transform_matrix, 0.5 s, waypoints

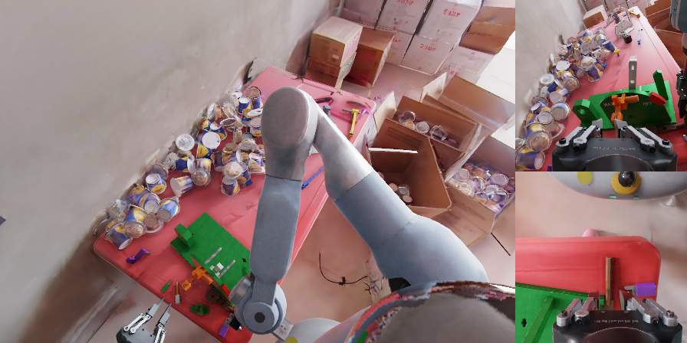R 299 -50 24, 28 1 -96, -4 100 0, 29. L 411 49 198, 29 -81 -51, -90 -6 -43, 19. Camera 149 61 906, 34 -50 -80, -82 -57 0
right matrix: -0.958 -0.044 0.285 0.299 -0.043 0.999 0.010 -0.050 -0.285 -0.003 -0.959 0.024; gripper: 0.029
left matrix: -0.318 -0.902 0.294 0.411 -0.583 -0.059 -0.810 0.049 0.748 -0.429 -0.507 0.198; gripper: 0.019

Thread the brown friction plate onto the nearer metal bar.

right matrix: -0.959 -0.043 0.279 0.302 -0.046 0.999 -0.003 -0.050 -0.279 -0.016 -0.960 0.013
left matrix: -0.316 -0.902 0.294 0.411 -0.583 -0.060 -0.810 0.049 0.749 -0.427 -0.507 0.198
